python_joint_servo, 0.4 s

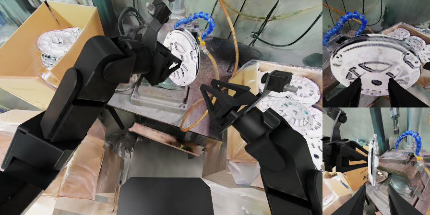R joints 13 12 11 -137 -30 6 35, 424 -85 412, 82 57 -1, 56 -80 -21, 35. L joints 28 -19 -34 123 41 0 -66, 503 -4 421, 52 -73 -44, -81 -58 0, 40. Torso joints 33. Base. Camera 218 25 668, 51 0 -86, 1 -100 0
right.servo_j([0.227, 0.218, 0.191, -2.392, -0.516, 0.113, 0.608])
right.gripper.move(0.035)
left.servo_j([0.489, -0.332, -0.593, 2.146, 0.719, 0.003, -1.157])
left.gripper.move(0.040)
torso.move(0.033)
base.move(0.000, 0.000, 0.000)

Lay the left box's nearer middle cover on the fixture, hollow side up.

right.servo_j([0.218, 0.162, 0.227, -2.392, -0.434, 0.078, 0.643])
left.servo_j([0.490, -0.331, -0.594, 2.145, 0.719, 0.002, -1.156])
left.gripper.move(0.000)
